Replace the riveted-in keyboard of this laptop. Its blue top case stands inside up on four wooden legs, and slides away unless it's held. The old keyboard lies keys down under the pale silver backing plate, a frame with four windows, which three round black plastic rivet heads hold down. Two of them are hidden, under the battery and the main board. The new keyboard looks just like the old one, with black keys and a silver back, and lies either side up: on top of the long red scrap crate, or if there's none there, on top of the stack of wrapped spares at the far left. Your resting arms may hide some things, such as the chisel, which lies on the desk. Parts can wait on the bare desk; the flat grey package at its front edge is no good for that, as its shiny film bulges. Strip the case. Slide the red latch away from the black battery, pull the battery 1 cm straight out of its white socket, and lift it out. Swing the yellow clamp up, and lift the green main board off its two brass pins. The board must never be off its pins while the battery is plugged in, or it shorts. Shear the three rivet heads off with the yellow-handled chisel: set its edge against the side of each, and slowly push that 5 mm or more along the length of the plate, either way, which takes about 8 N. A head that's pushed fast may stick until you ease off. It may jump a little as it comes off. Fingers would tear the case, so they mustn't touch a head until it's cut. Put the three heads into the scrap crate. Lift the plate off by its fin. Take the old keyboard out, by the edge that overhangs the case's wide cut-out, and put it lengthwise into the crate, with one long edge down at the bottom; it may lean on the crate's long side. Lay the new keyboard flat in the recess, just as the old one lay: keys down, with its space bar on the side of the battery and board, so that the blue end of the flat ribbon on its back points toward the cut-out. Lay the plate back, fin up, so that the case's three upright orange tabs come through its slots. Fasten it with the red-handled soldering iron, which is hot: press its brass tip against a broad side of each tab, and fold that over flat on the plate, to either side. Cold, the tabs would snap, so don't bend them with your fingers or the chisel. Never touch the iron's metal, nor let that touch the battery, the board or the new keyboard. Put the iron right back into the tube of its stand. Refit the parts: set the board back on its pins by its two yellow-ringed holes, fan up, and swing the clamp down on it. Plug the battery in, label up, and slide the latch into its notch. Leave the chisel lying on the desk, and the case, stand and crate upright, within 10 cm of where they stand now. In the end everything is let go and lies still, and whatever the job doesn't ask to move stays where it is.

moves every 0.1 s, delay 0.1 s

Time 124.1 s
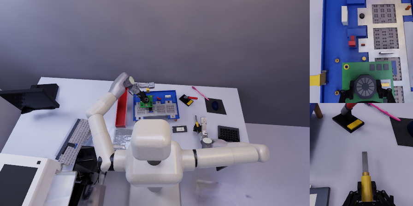C559 R581813384499559581600500501020e625714303 L477788428545589501506498400046e409716358

L442479491500495503490
L440484493501494500490
L438491493501493498490
L439495494502492497490
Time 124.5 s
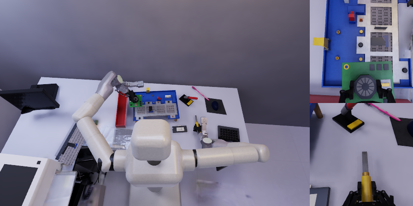C559 R581813384499559581600500501020e625714303 L454781425544590505513499401046e395712350

L439501495502490496490
L440505496503490495490
L440512497502489495490e476504472
L441517497502489496490e481505475
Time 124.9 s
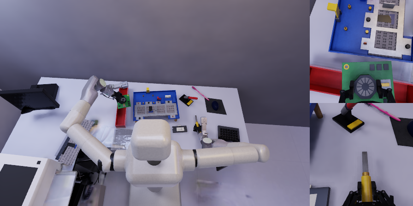C559 R581813384499559581600500501020e625714303 L430783423549586515526502403046e383713338

L441524499501488497490
L444528499500488497490
L447536498499488498490
L450540499499488499490
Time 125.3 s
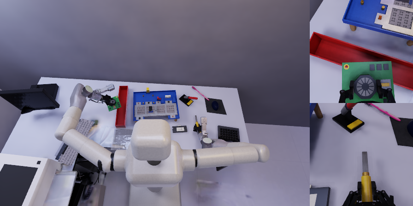C559 R581813384499559581600500501020e625714303 L408792424550583524541502409046e379717333

L455546499497489501490
L460550499496490502490
L474543499496493503490
L482536498496494503490
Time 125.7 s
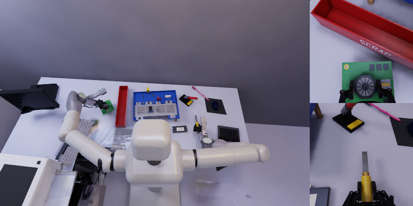C559 R581813384499559581600500501020e625714303 L392809424544585528553500415046e380723334

L493524499498497501490
L498519499
L500513499
L501509499
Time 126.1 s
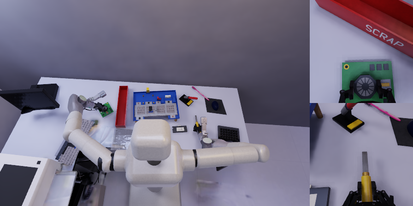C559 R581813384499559581600500501020e625714303 L391817424543586528555499417046e382727336

L501505500500500500515
L501503500500500500515
L501501500500500500514
L501501500500501500505
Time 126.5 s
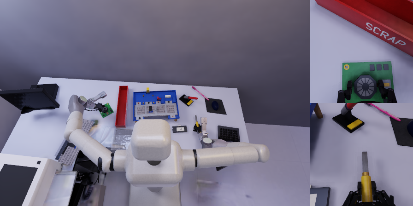C559 R581813384499559581600500501020e625714303 L390818424542586528555500417059e383728337

hold
hold
L501502499
L501502499
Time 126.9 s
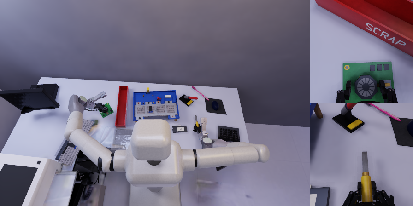C559 R581813384499559581600500501020e625714303 L391818424543586528555500416060e383728337

hold
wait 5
R489491508502495500490 L500491499
R478483516503490499490 L500482499
R465472526505484498490 L503483502504495498500
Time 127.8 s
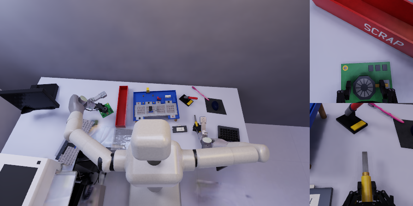C559 R577811387494557582600499509020e625714303 L391815424543586527555499416060e381727334

R458466532507481497490 L506490503509490495500
R454463535507479496490 L512494500512485491493
R451465533506477496490 L515494498514482489493
R448466531504475495490 L519491495512480487488
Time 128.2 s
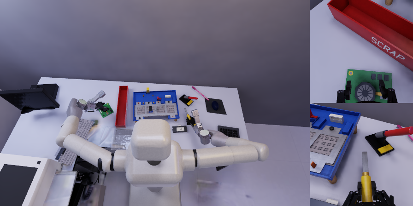C559 R558799398471553580592492538020e625714306 L395811427543574551571507430055e375725324

R448468530503475494490 L522489493510479486492
R446470525501474493490 L526484491507479485488
R445474520499474491490 L531482488504479484492
R445479514497474490490e488510536 L537479487499480486488
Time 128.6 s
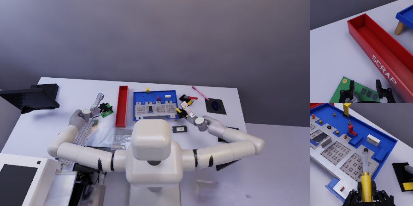C559 R537790406450559564571484569020e622716316 L404804425537558572590496457042e370724312

R444483509496474490490e484511541 L543479484495481488491
R445491499493476489490 L548479486495485492487
R446495494492477488490 L550482486495488496491
R446493492492476488490 L549486489496490499495
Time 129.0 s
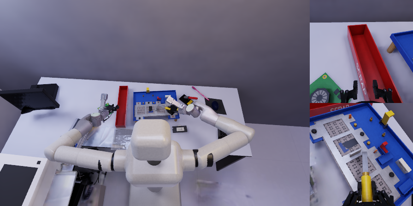C559 R517786405443573538539484591020e613717333 L420797420524560576597484482028e369723310

R447496489491477487490 L550489491497491501500
R448500485490477486490 L548493493498492504500e511522526
R447501482490477486490 L549494494500493505500e516527531
R458501485492482489490e449491538 L549500493500493506500
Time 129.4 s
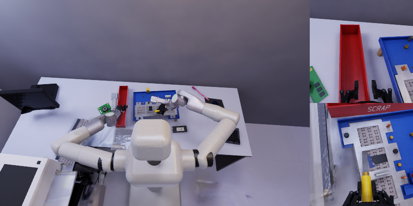C559 R497787398451587507506495600020e597714352 L437794418509563577599490497027e374729319

R468501488495487491490e458494526 L549502493501493508500
R483502494497494496490 L541501495502496506500
R493501498 L533503495501498504500
L515503498500498503500
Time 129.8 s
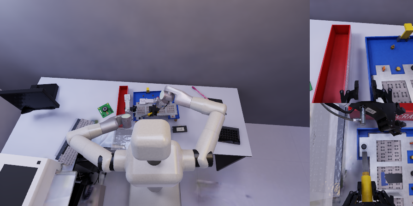C559 R489787395457590498494500600020e585712360 L451794416496561579600499506027e382737331

L507502499
hold
hold
hold
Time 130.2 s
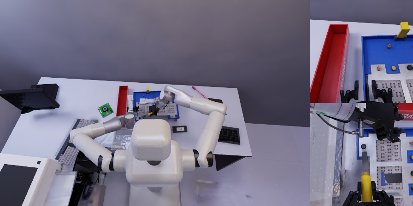C559 R489787395457590498494500600020e585712361 L453795416495562579600500506027e385740334

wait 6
R498506500 L500508500500500500491
R496512500 L500517501500500500491
R495513498 L501520500500501500494
R495511497 L501516499
R495506498 L501509499499500500481
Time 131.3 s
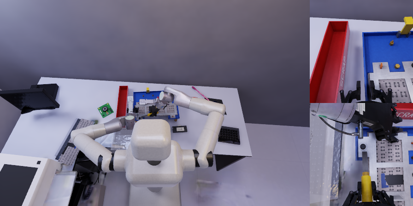C559 R488791396457590498494500600020e584713361 L452800417495561579600500506019e385741334

R496504498 L502504499499500500481
R496501498 L503501500500500499490
R496500497 L501500500
R496500497
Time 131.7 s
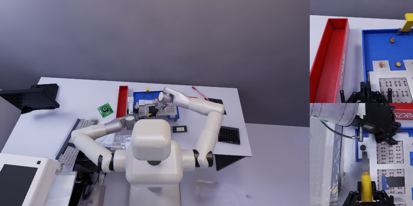C559 R487792396458591498494500600020e583714361 L453801416495562579600500506004e386741334

R496500496
R496500496
R496499496
R495500497
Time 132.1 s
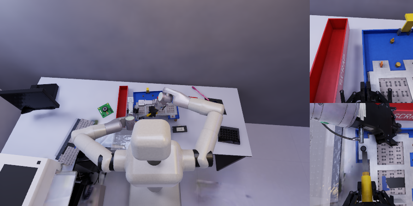C559 R487791395458591498494499600020e583714361 L453801416495562579600500506004e386741334

R495500497
R494500496
R493499496
R493499496
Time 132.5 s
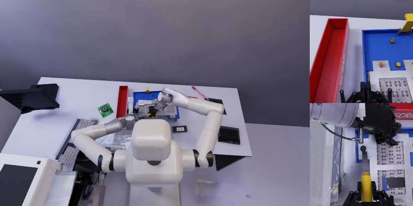C559 R487792395458591498495499600020e583714362 L453801416495562579600500506004e386741334

R494499496
R495499496
R495499496
R495499496
R495499496
R495499497
R497499498
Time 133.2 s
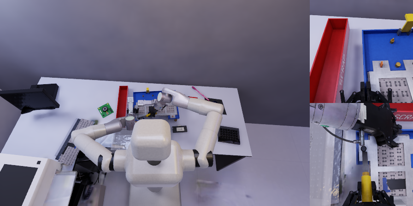C559 R486792395458591498495500600020e582714362 L453801416495562579600500506004e386741334

R498500498
R502501501
R502501501
R502501502
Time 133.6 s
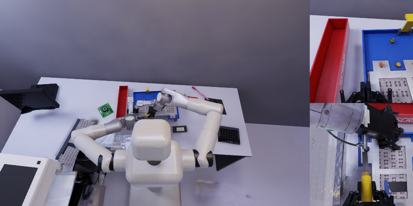C559 R484791394457590497493500600020e582714362 L453801416495562579600500506004e386741334

R503501502
R503501502
R503501502
R503501502
R503501502
R506499502
R509496502
R510488502
R510482503
R513480518501500498490
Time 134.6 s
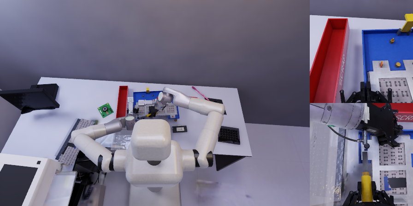C559 R488788394457590497494501600020e583712361 L453801416495562579600500506004e386741334

R516481531501501496490
R522483551502501494490
R525484559502500494490
R528493565502501493490
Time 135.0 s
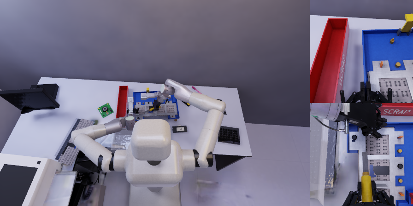C559 R496782410463593496493501600020e579706363 L453801416495562579600500506004e386741334

R527502563502501493490
R520508547502501494490
R513509533501501496490
R505508514
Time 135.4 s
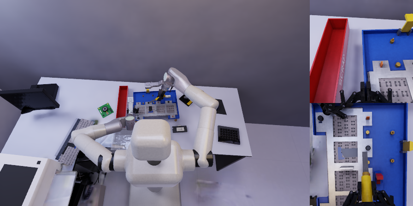C559 R504783429470595498494500600020e569704366 L453801416495562579600500506004e386741334

R502504505
hold
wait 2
R500505500
R498509500
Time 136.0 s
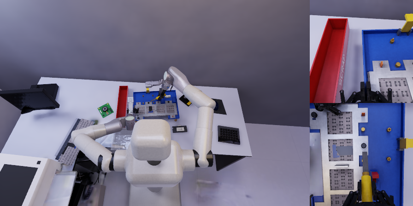C559 R505784430471596498494500600020e567706367 L453801416495562579600500506004e386741334

R497511500500500501490
R497511500
R498510500
R497509499
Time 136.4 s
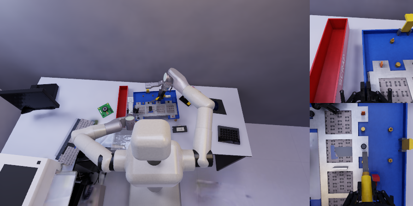C559 R504788430470595498494500600020e566707367 L453801416495562579600500506004e386741334

R496505499
R496502499e495496501
R496500500e496494501
R498499501
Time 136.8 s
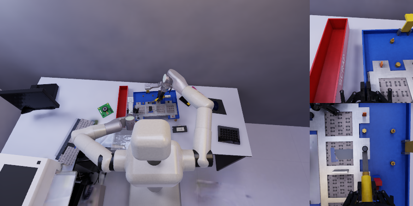C559 R503790430470595498494500600020e565708367 L453801416495562579600500506004e386741334

R498499501
R497499500
R497499500
R496499499
R495499499
